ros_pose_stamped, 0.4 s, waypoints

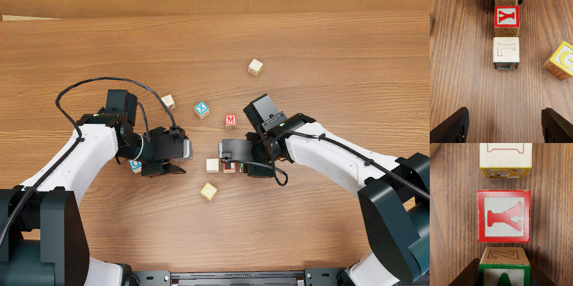R 281 -31 24, 0 34 -94, 100 0 0, 29. L 281 126 72, 1 -65 -76, -100 0 -1, 54. Camera 68 36 788, 33 1 -94, -2 -100 -2
right_pose: {position: {x: 0.2807, y: -0.0314, z: 0.0236}, orientation: {x: -0.698, y: -0.695, z: -0.124, w: 0.121}}
right_gripper: {position: 0.0288}
left_pose: {position: {x: 0.2814, y: 0.1261, z: 0.0720}, orientation: {x: 0.664, y: -0.664, z: 0.248, w: 0.241}}
left_gripper: {position: 0.0539}

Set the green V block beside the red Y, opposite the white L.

right_pose: {position: {x: 0.2812, y: -0.0319, z: 0.0234}, orientation: {x: -0.698, y: -0.695, z: -0.124, w: 0.119}}
right_gripper: {position: 0.0641}
left_pose: {position: {x: 0.2814, y: 0.1261, z: 0.0721}, orientation: {x: 0.664, y: -0.663, z: 0.247, w: 0.241}}
left_gripper: {position: 0.0547}
